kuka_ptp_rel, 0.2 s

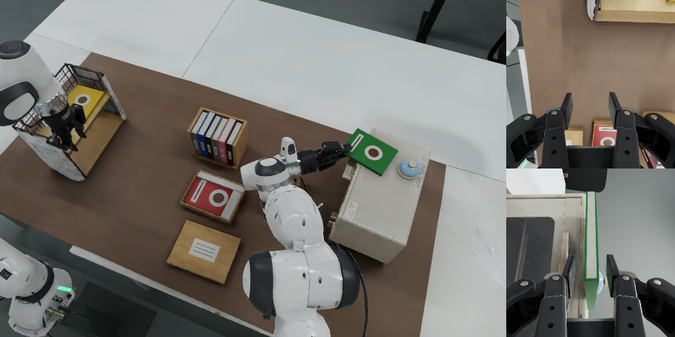R joints 5 23 18 -113 -107 95 45, 702 -376 209, 64 -77 0, 0 0 100, 34. L joints -14 -34 0 -128 1 95 -104, 370 355 309, 0 1 -100, 100 8 0, 45. Camera 5 -341 1189, 46 19 -87, 38 -93 0

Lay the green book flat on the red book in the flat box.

R: PTP_REL {A1 -0.02, A2 -0.16, A3 0.11, A4 -0.07, A5 0.44, A6 -0.29, A7 -0.12}
R: GRIP(0.3)
L: PTP_REL {A1 -0.02, A2 -0.07, A3 0.00, A4 -0.15, A5 -0.06, A6 0.07, A7 -0.01}
L: GRIP(45.2)
